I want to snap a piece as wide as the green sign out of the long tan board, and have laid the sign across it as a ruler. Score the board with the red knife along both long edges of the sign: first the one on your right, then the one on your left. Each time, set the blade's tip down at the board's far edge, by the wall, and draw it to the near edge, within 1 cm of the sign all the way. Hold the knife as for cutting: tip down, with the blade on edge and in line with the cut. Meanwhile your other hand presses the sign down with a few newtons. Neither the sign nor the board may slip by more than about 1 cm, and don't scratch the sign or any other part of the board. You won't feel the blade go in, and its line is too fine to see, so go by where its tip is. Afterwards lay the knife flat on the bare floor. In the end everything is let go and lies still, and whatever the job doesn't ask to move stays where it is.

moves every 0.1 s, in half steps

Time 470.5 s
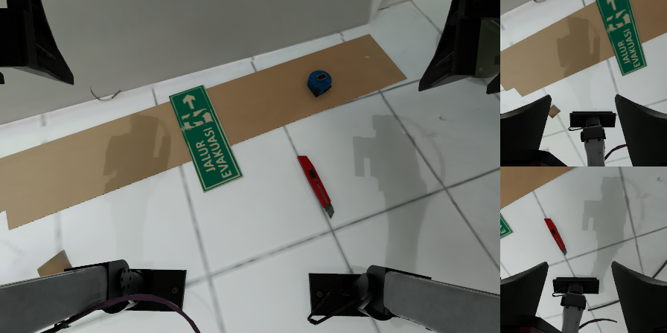C567 R568561306498590544600503497087 L433558307501588548600500498087

R492524500490498499467
R484548500480496498467
R465586492465490499481
R447612487455484498500
R437628480447480496500
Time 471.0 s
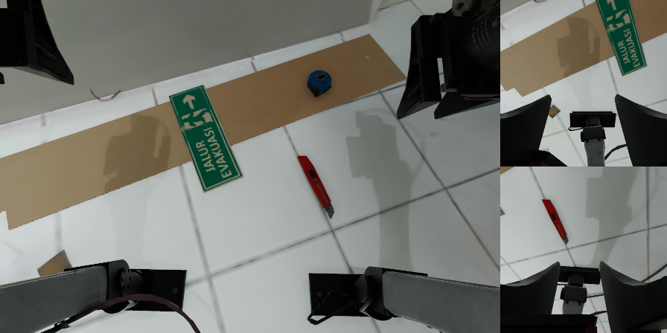C567 R561577303495597523600504505054 L433558307501588548600500498087

R434634477446478491500
R430638476451476489500
R430636476456474486500
R430632474463472483500
R433628473467472485500
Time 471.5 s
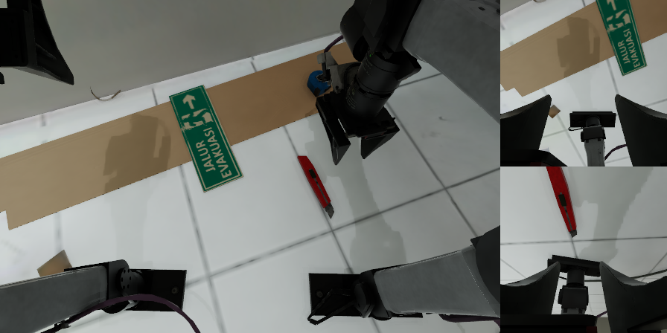C567 R546607298501599487597503526054 L433558307501588548600500498087

R449610475477478487500
R464594482486484490500
R478564496499492496500
R488542507505498497500
R493520509
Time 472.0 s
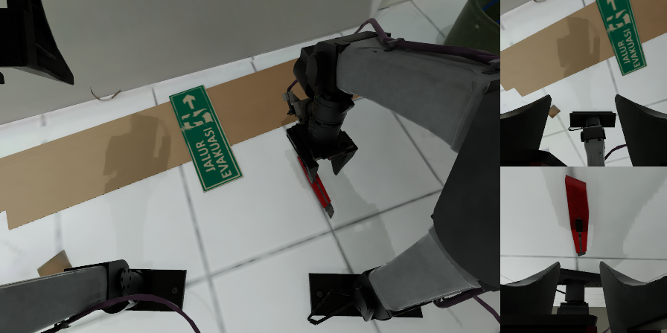C567 R540623296506598481594502535054 L433558307501588548600500498087

R496510505
R496506501
R495506503
R495506503
R495506503
R498504501
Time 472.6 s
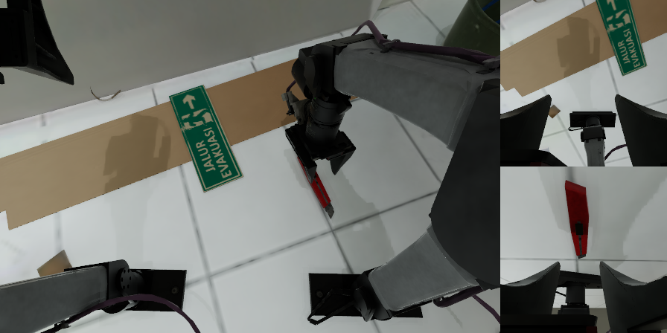C567 R539623296506598481594501535054 L433558307501588548600500498087

hold
hold
hold
R499518498
R499536496498498501500
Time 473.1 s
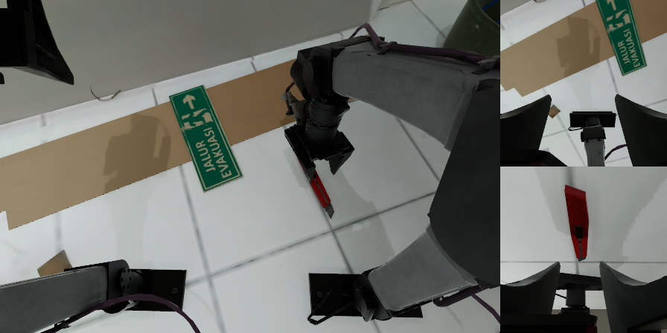C567 R539625296507598482594500534054 L433558307501588548600500498087

R502552494
R501560496
R501550498
R501538498499498502500
R500518500
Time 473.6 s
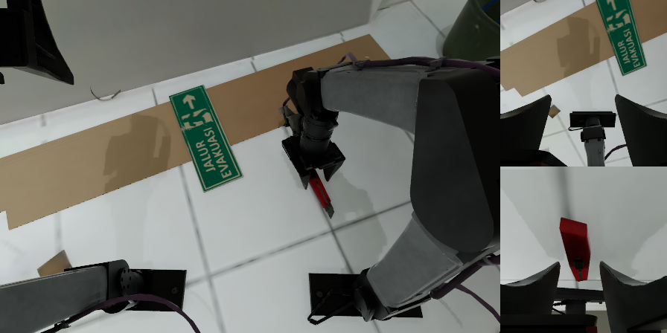C567 R539636296507598482594500535054 L433558307501588548600500498087

R500504500
hold
hold
R499500502499498502460
R499500502499498502460
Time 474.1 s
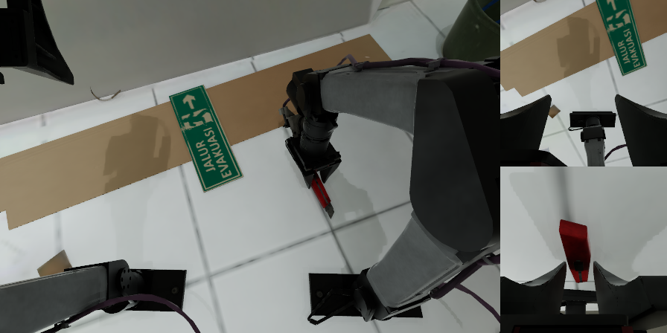C567 R539637296507598482594500535031 L433558307501588548600500498087

R499500502499498502463
R498500501499500502475
R499500502499500502475
R499500502500500500475
R503466519508490502490
R506434537516482502490
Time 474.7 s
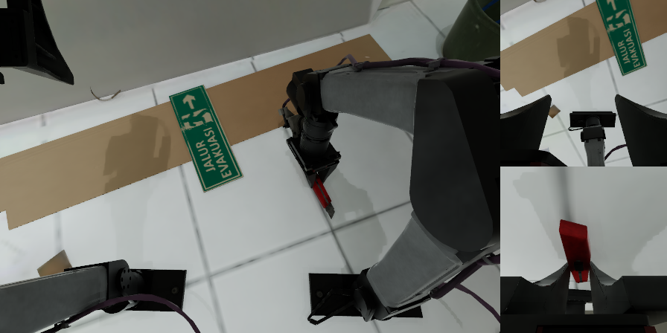C567 R540636295507598480593501537025 L433558307501588548600500498087

R529418560520452502490
R551408585527428501490
R567434594519408497490
R578462592512400493490
R577474590505396491490
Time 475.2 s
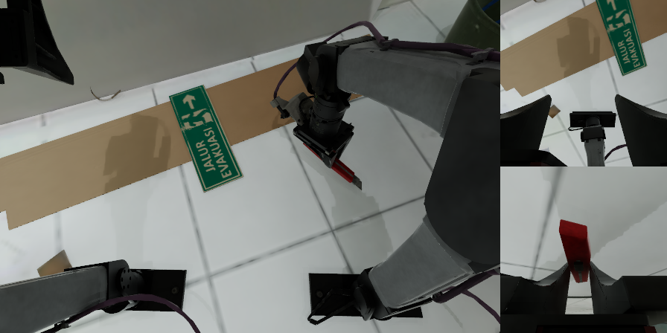C567 R548627307512599491567499574025 L433558307501588548600500498087

R576478592501396490490
R572482599500396494490
R572484599499396496490
R570488598499400496490
R569490596499404496490
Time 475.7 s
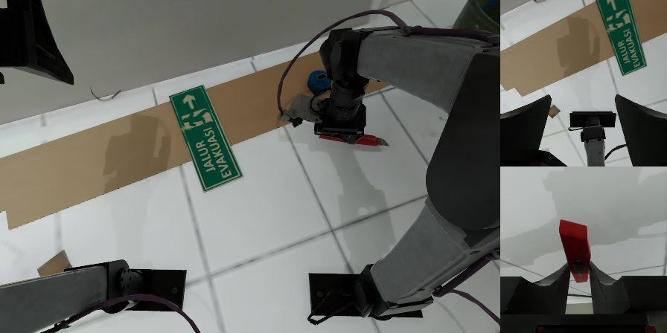C567 R562628322516599497512502599025 L433558307501588548600500498087

R561494588501416496490
R553496579501428496490
R537520552501450496490
R524542527499470496490
R514542508499486496490
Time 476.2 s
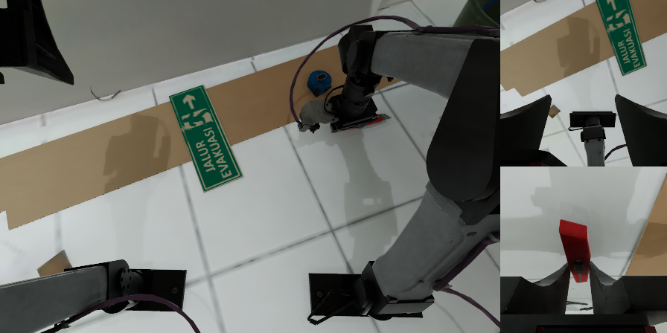C567 R569634333515599503477500597025 L433558307501588548600500498087

R512538493497498497490
R512518493
R510506494
R508506492
R508506492
R508506492
R508506492
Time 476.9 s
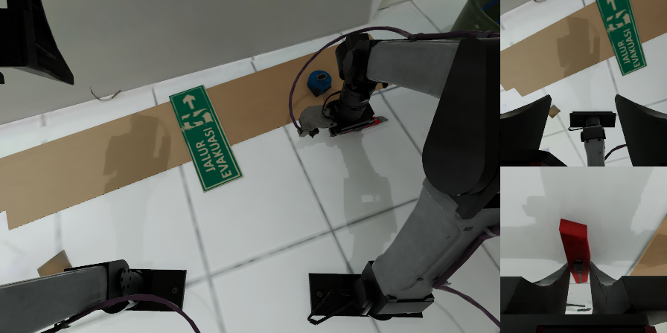C567 R569637333516599503475501597025 L433558307501588548600500498087

R508506492
R507506491
R506504493
R504504493
R504504493
R504504495498500499529 L500500500500500500460
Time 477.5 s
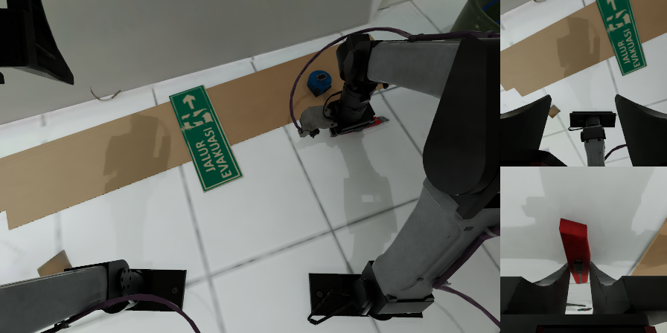C567 R570637333517599503476501597027 L433558307501588548600500498078

R504504493498500499529 L500500500500500500460
R504502495498500499525 L500500500500500500460
R495498503 L500500500500500500460
R495498503 L500500500500500500460
R495498503 L500500500500500500480
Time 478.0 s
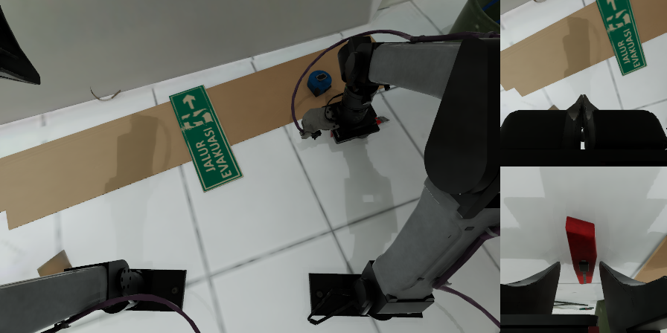C567 R571637332518598502476502597053 L433558307501588548600500498000

R495498503
R495498503
R495498503
R498452516512508501500 L513520514496514499500
R500406531523518500500 L524542527490528497500
R497388526533548495500 L540574557488546497500
R493374531546574490500 L555596578489560495500
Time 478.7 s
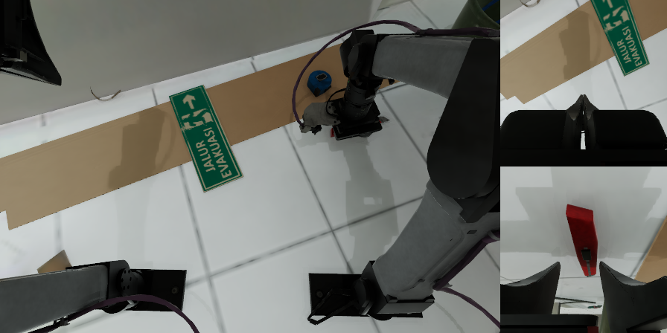C567 R571632331519598502488500599053 L436566313506590544599499487000

R490410520546592486500 L565612587493566494500
R489452509540598484500 L568618590498568493500
R492466508542600485500 L568618590504568495500
R490470512546600484500 L568618590507568496500
R488470513552598485500 L568618590513570497500
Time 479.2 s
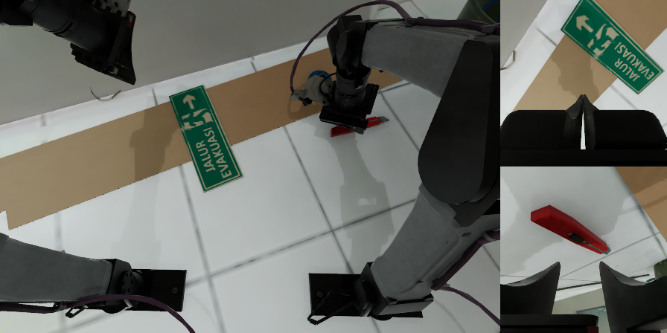C567 R569627330531595507542480589053 L447591335523589539587500450000

R487468517556598486500 L567618594516570500500
R486468519560596488500 L568616590522568502500
R487468525563596489500 L569616588524566503500
R486456527567594492500 L559608572522556504500
R488446530572594493500 L549602563522546504500
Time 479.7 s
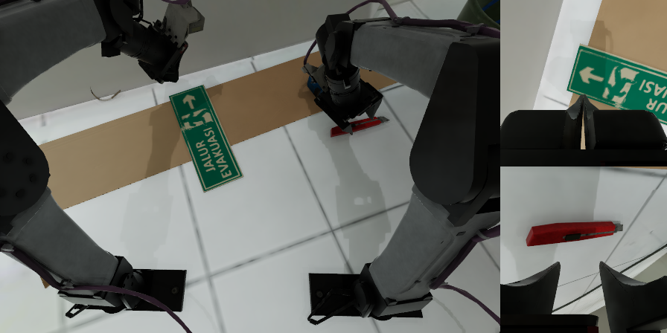C567 R567625329543590512579457544053 L457615356535583544563514424000

R489436532576592494500 L536580543518532503500
R489426532580592495500 L525560528513522499500
R488424534585590494500 L520536516509514498500
R488422534585590494500 L518522511507510496500
R492432523583588494500 L516516502504508495500
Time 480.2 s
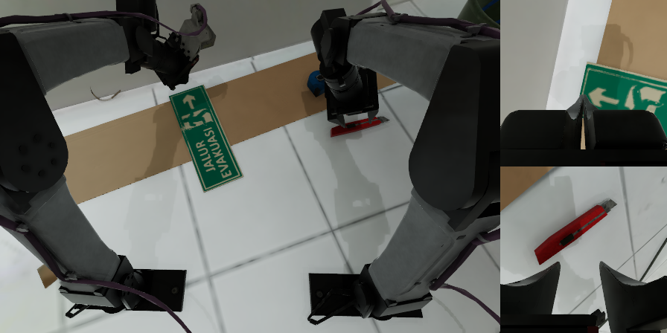C567 R565622330555582516584448482053 L459624362536579549557523421000

R494444515581588493500 L517514499501508496500
R494444515583586492500 L516512496499508496500
R494444513586584491500 L515510498499508496500
R496442515590580490500 L515510498499508496500
R498442516592578490500 L515510498499508496500
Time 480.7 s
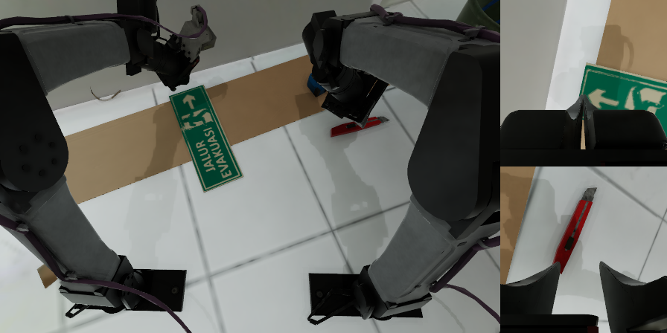C567 R563620330566573517558464426053 L460624362538579549557522421000

R500442516590572490500 L513508497499506498500
R501446517588568489500 L511504497
R507472512572554487500 L507502498
R509498511556542486500
R509512507534524489500
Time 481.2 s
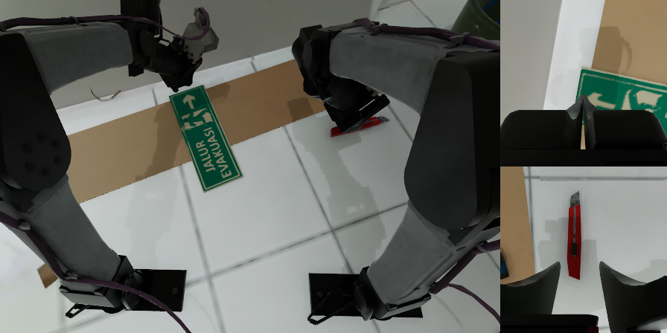C567 R563620330575564516526493404053 L461625362540579548555521419000

R504522507520510489500
R502512507511502491500
R502498507507500490500
R502486509509500490500
R501484511509500490500
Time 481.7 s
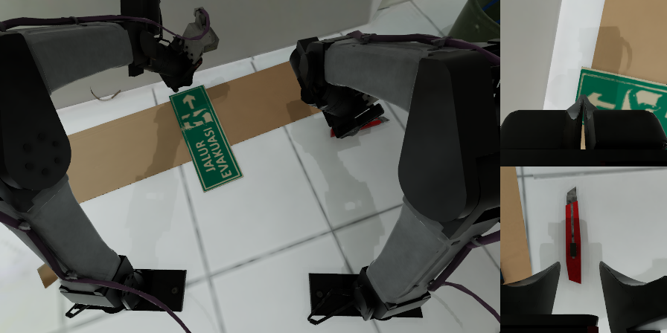C567 R563624329576563515523495403053 L461625362540579548555521419000

R501484511509500490500
R503484511509498490500
R501484511508498492500
R502488507505500495500
R501492502
